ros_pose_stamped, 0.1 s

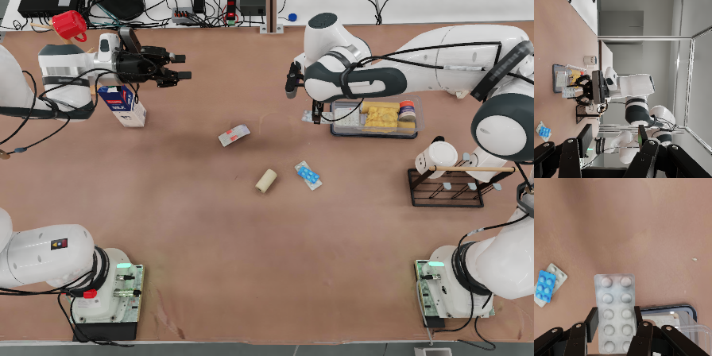R 490 -140 114, -12 -9 -99, 97 -20 -10, 47. L 503 248 343, 2 -100 0, 0 0 100, 61. Camera -85 18 1038, 36 1 -93, 0 -100 -2
right_pose: {position: {x: 0.4905, y: -0.1400, z: 0.1137}, orientation: {x: -0.773, y: -0.631, z: 0.074, w: 0.003}}
right_gripper: {position: 0.0472}
left_pose: {position: {x: 0.5028, y: 0.2480, z: 0.3428}, orientation: {x: 0.707, y: 0.007, z: 0.005, w: 0.708}}
left_gripper: {position: 0.0605}

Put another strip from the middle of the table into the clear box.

right_pose: {position: {x: 0.4947, y: -0.1683, z: 0.1296}, orientation: {x: -0.759, y: -0.644, z: 0.086, w: 0.030}}
right_gripper: {position: 0.0068}
left_pose: {position: {x: 0.5029, y: 0.2480, z: 0.3429}, orientation: {x: 0.707, y: 0.007, z: 0.005, w: 0.707}}
left_gripper: {position: 0.0601}
